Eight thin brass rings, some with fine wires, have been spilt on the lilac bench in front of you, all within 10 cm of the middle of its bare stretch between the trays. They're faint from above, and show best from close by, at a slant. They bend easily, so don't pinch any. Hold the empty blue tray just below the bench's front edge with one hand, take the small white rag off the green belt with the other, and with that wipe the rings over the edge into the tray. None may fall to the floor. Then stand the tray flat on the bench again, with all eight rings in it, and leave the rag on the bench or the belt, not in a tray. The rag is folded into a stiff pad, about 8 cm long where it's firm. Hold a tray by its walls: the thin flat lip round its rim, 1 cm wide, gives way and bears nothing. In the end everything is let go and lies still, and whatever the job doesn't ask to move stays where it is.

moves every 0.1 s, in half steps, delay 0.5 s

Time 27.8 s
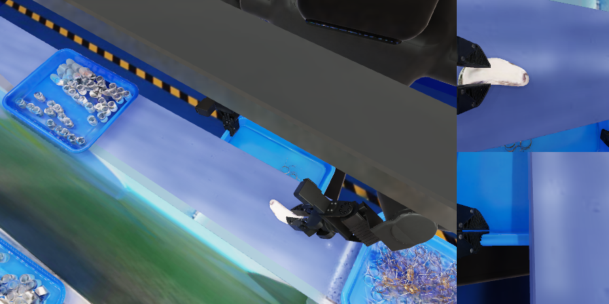C566 R498738379515593466419531550003e496608449 L543716298463589526558500582024e644631281

R433504544 L508482498500500500519
R433504544 L514462493500500500514
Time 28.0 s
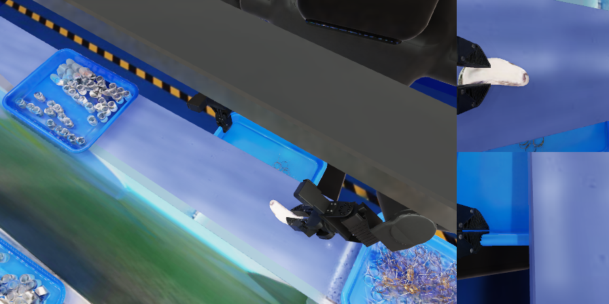C566 R493738381515593466419531550003e494607449 L543717298463589526558500582024e644631281

R433502541 L518454486498500501510
R434502543 L513450486498500501511
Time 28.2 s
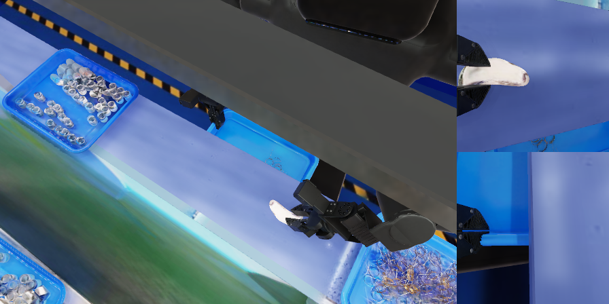C566 R487738385515593466419531550003e492606449 L542717298463589526558500582032e644631281

R434504543 L513446491500500500509
R434504543 L508444489498500501506
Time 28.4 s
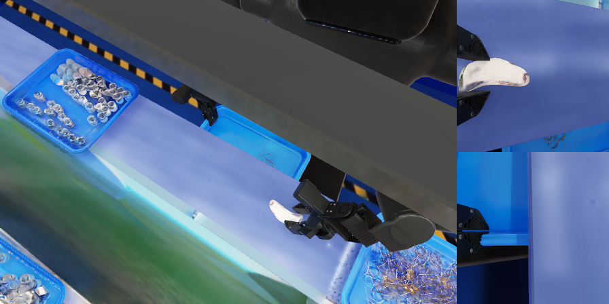C566 R480739389515593466419531550003e491605449 L543717298463589526558500582045e644631281

R434504543 L506444490498500501508
R434502543e489510497 L503442494498500501507
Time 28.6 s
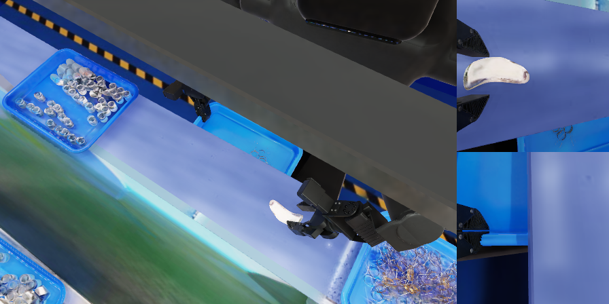C566 R474739393515593466419531550003e489604449 L544713298463589526558500582054e646629281

R437502544e491512496 L503444494498500501505
R449504553 L502466495
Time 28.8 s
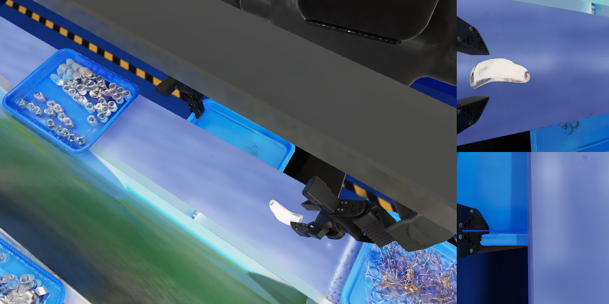C566 R466740398515593467419531550003e486604449 L546706297463589527558500582062e648625280

R460504566 L499488494
R469502570 L502500499
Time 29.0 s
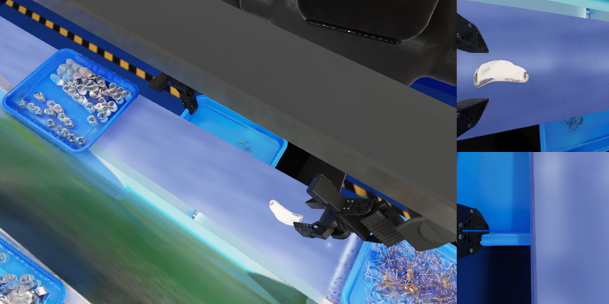C566 R462740401515593467419531550003e485604449 L547702296463589526558500582064e649623279

R489502571
R508500572
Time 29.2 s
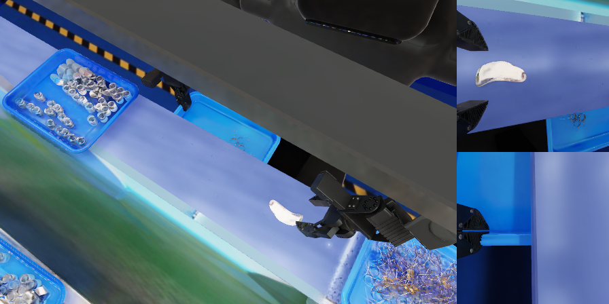C566 R456740405515593467419531550003e483605448 L547696296463589526558500582069e650621279

R523502576
R532502576
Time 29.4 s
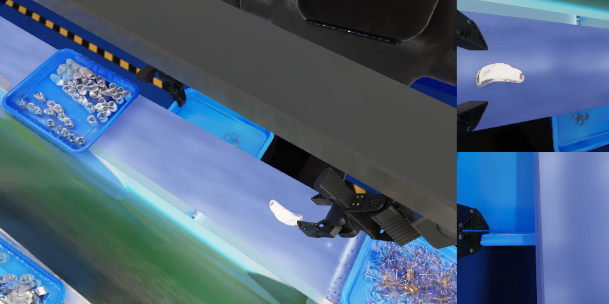C566 R451741412515593466419531550003e483605448 L547694295462589526558501582070e650620279

R539500572
R543500570
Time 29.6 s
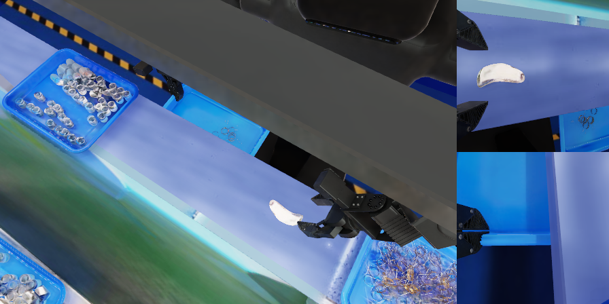C566 R449741417514593466419530550003e483605448 L547694295462589526558501582070e650620278

R544494572
R541490571e541496506
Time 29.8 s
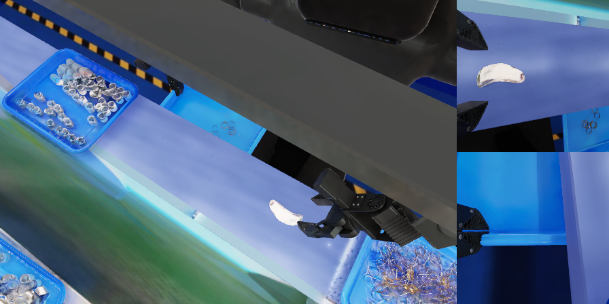C566 R451741425514593466418530549003e485605448 L547694295462589526558501582070e650620279

R541488571e540498504
R528466553
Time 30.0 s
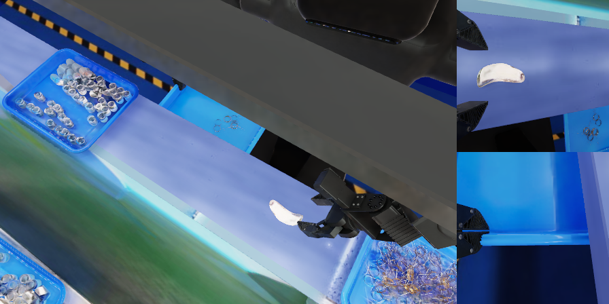C566 R453741430514593466418530549003e487604449 L547694295462589526558501582070e650620279

R518442538
R516436535
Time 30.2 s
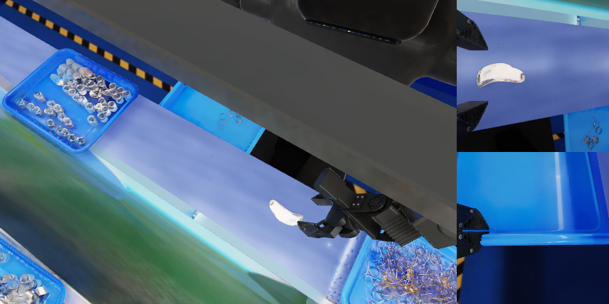C566 R458740437514593466418530549003e491604449 L547694296462589526558501582070e650620279

R509432522
R501426506
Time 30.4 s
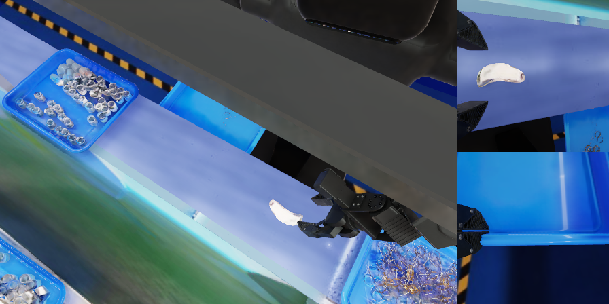C566 R462739444515593466419531549003e494603450 L547694296462589526558501582070e650620279

R497426499
R489440483
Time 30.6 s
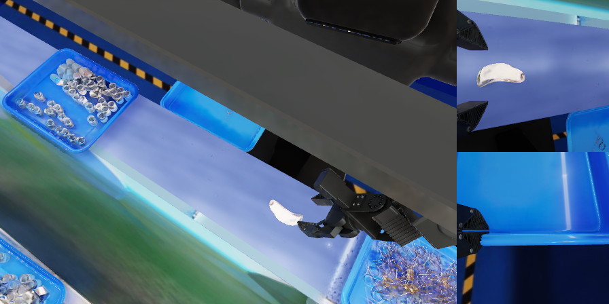C566 R464736446514593466419530550003e496601450 L547694296462589526558501582070e650620279

R479452464
R472460454
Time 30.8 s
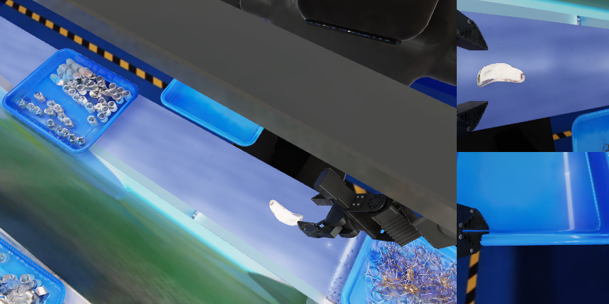C566 R465730449514593466419530550003e497595451 L547694296462589526558501582070e650620279

R468478451
R465492446
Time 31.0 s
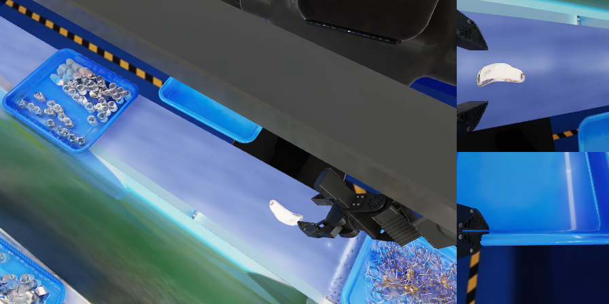C566 R464723448514593466419530550003e498589452 L547694296462589526558501582070e650620279

R463496438
R465496437e482508500
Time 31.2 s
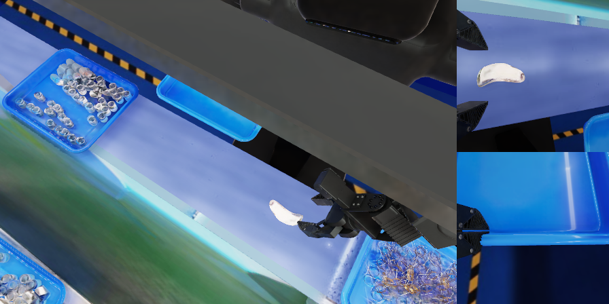C566 R463716444514593466419530550003e498582451 L547694296462589526558501582070e650620279

R464498440e482514500
R462500434500502500497
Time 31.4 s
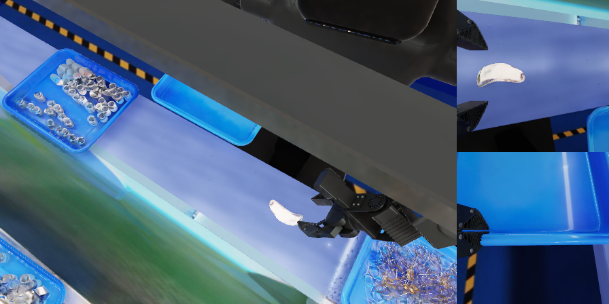C566 R461714440514593466419530550003e497580451 L547694296462589526558501582070e650620279

R461498433
R461498433
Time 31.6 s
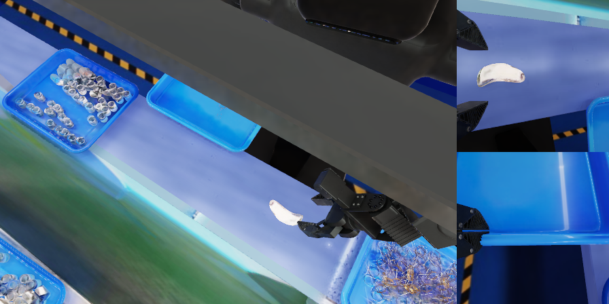C566 R456714432514593467419530550003e494579451 L547694296462589526558501582070e650620279

R462498434
R462498434
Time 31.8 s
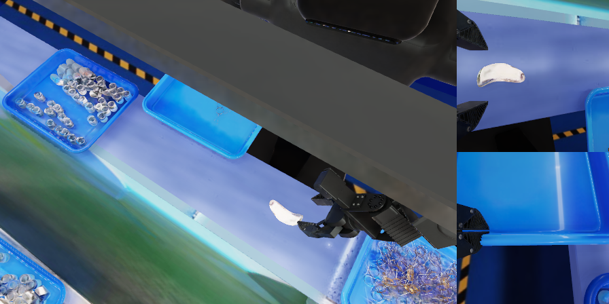C566 R454713428515593467419530551003e492580451 L547694296462589526558501582070e650620279

R461498433498500501497e473532496
R461498433e472536494
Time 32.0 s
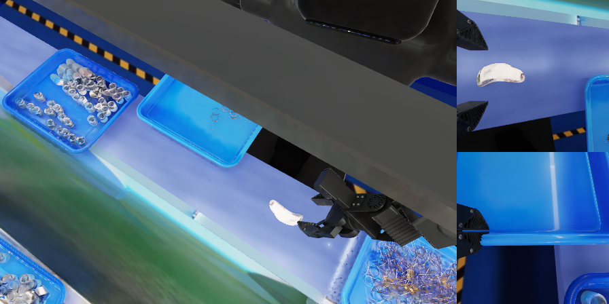C566 R450714420515593467420531552003e488581450 L547694296462589526558501582070e650620279

R460498431
R460498431
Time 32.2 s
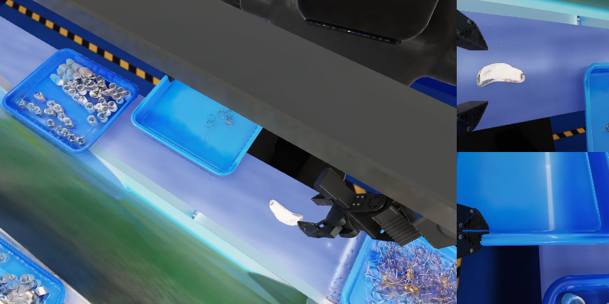C566 R446714414515593467420531552003e485583450 L547694296462589526558501582070e650620279

R462498436498500501497
R476498458
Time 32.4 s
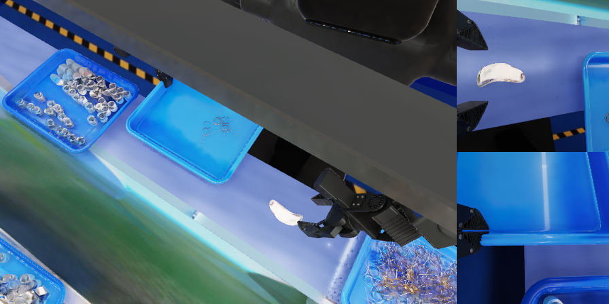C566 R443714408515593468420531552003e482586449 L547694296462589526558501582070e650620279

R480506470
R481512472
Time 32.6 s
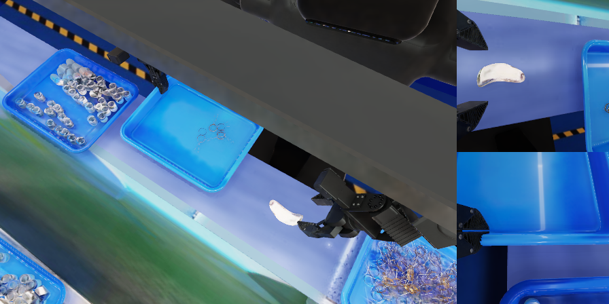C566 R440714403515593467420531552003e480588449 L547694296462589526558501582070e650620279

R481512467
R484510474
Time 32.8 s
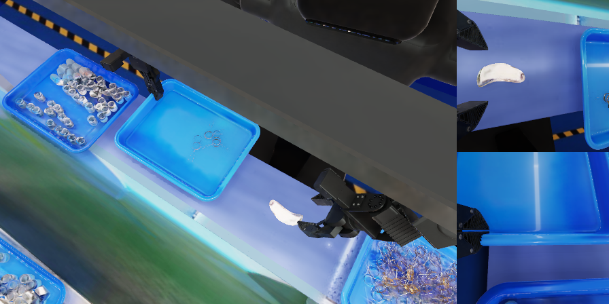C566 R436714395515593466420531551003e475591447 L547694296462589526558501582070e650620279

R488508481
R492506484e493520495
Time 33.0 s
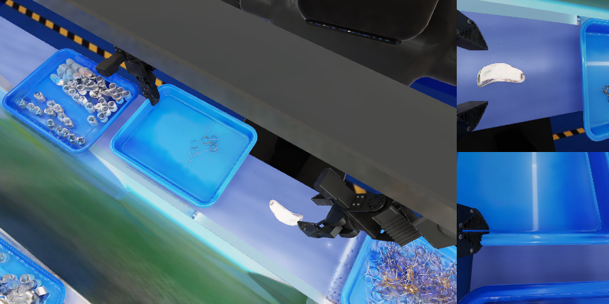C566 R435714392514593466420531551003e473593447 L547694296462589526558501582070e650620279

R494504488e495518496
R493504490
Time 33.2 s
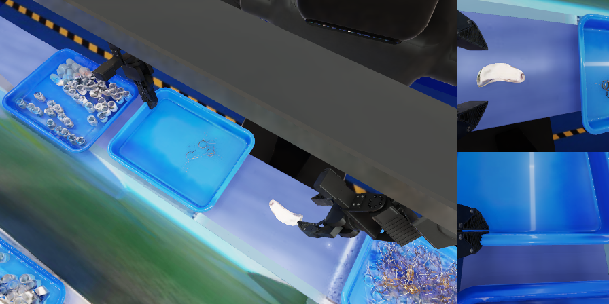C566 R432715388514593466420531551003e470595445 L547694296462589526558501582070e650620279

R495508498
R497512499
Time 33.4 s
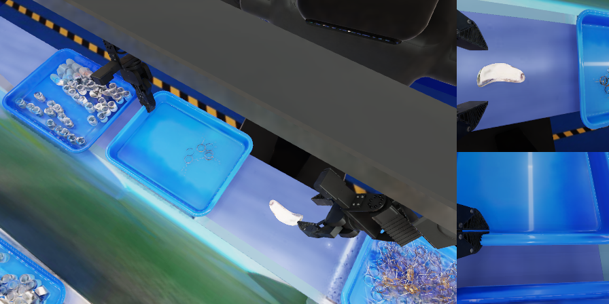C566 R432716387514593466420531551003e469596445 L547694296462589526558501582070e650620279

R498508501
R497506499
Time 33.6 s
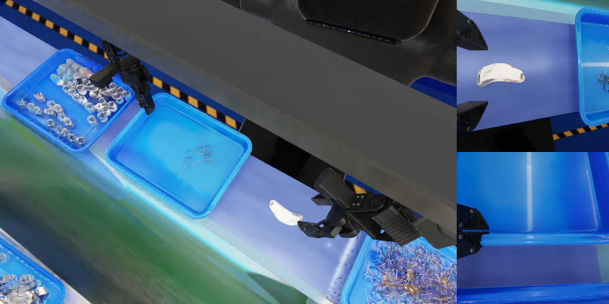C566 R431716385515593466420531551003e468598444 L547694296462589526558501582070e650620279

R498506501
R496504502
